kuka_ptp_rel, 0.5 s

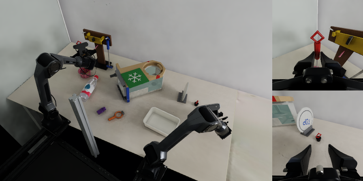R joints -46 133 -72 -96 -66 38, 431 -458 47, 75 51 -42, 56 -83 0, 52. L joints -9 105 -60 -89 -63 54, 435 379 221, 60 76 -26, 79 -62 0, 17. Camera -352 -370 993, 60 27 -75, 41 -91 0

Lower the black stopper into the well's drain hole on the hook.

R: GRIP(50.7)
L: PTP_REL {A1 -0.85, A2 2.64, A3 -3.50, A4 -0.88, A5 -0.66, A6 0.92}
L: GRIP(0.0)
